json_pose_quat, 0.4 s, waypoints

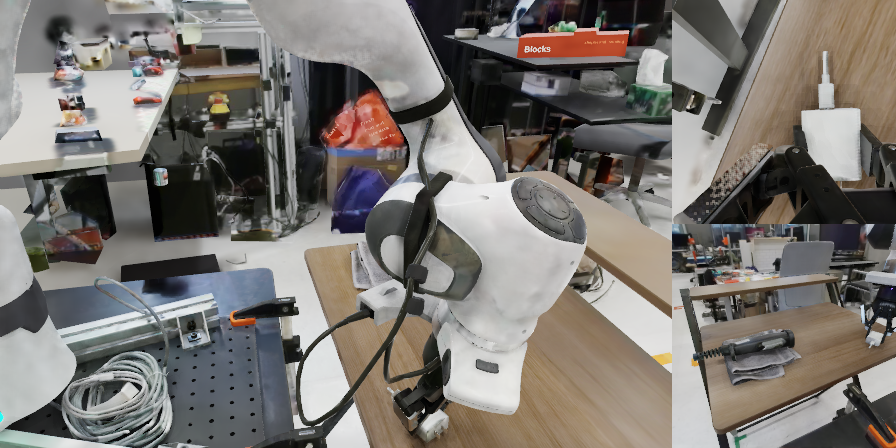R 501 -87 4, -14 29 -95, 88 47 1, 39. Camera 328 -527 497, 13 89 -44, 99 -14 0
{"arm": {"position": [0.501, -0.087, 0.004], "rotation": [0.139, -0.508, -0.845, -0.088], "gripper": 0.039}}

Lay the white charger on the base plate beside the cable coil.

{"arm": {"position": [0.466, -0.076, 0.096], "rotation": [0.144, -0.495, -0.853, -0.083], "gripper": 0.000}}
